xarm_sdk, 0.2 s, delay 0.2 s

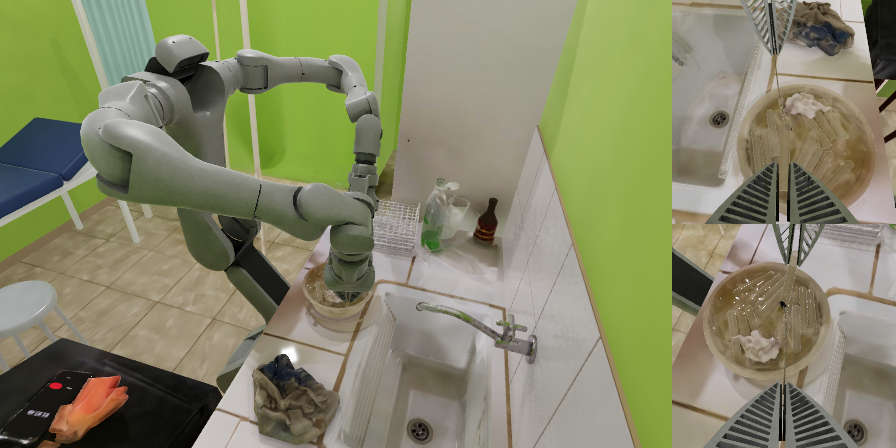R 494 -198 134, -13 38 -91, 96 29 -2, 2. L 455 -28 130, 7 -55 -84, -99 -14 1, 9. Camera 684 -806 777, -28 78 -56, 94 34 0
right.set_servo_cartesian([493.9, -198.0, 133.5, -178.9, -24.0, 106.5])
right.set_gripper_position(13)
left.set_servo_cartesian([455.2, -28.4, 129.6, 179.5, -33.3, -81.9])
left.set_gripper_position(65)

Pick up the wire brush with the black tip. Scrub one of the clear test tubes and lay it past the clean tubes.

right.set_servo_cartesian([506.8, -215.7, 138.5, -179.8, -23.8, 106.9])
right.set_gripper_position(0)
left.set_servo_cartesian([455.2, -28.4, 129.6, 179.5, -33.3, -81.8])
left.set_gripper_position(0)
